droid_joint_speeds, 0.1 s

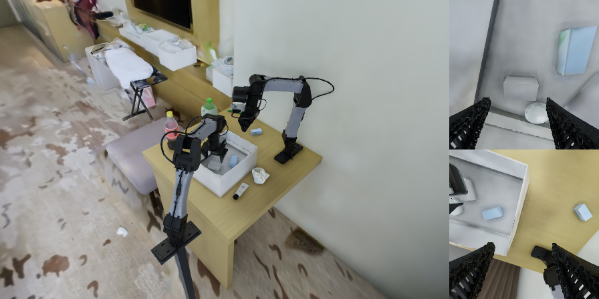R joints 50 84 90 -90 0 31, 163 -201 220, 7 8 -99, 33 -94 -5, 86. L joints -65 124 114 -78 -1 -2, 185 16 108, 2 -2 -100, -90 -44 -1, 83. Camera -546 628 1040, 54 -51 -67, -68 -73 0

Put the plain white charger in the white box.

[0.00, 0.00, 0.00, 0.00, 0.00, 0.00, 0.09, 0.01, 0.00, 0.00, 0.00, 0.01, 0.01, 0.12]
